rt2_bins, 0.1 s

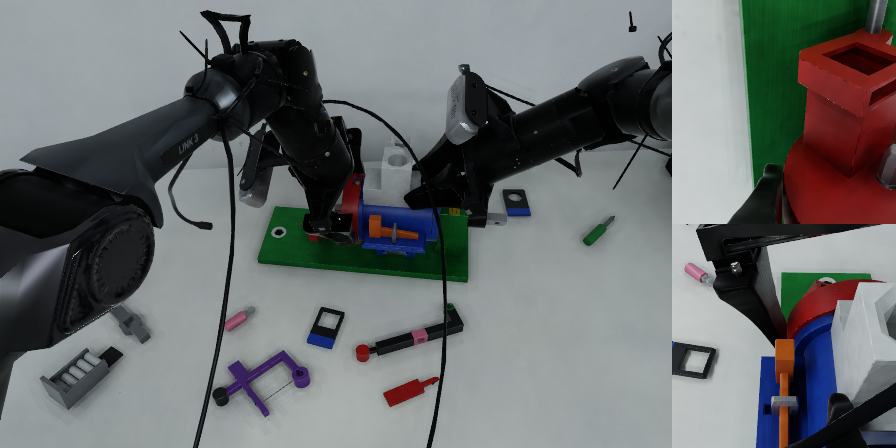R 466 -52 111, 14 81 -57, 99 -17 0, 37. L 478 29 73, 18 -27 -95, 96 -15 22, 86. Camera -12 20 547, 69 4 -72, 0 -100 -5

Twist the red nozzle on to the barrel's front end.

0 128 128 128 128 128 128 254 128 127 128 128 127 128 138
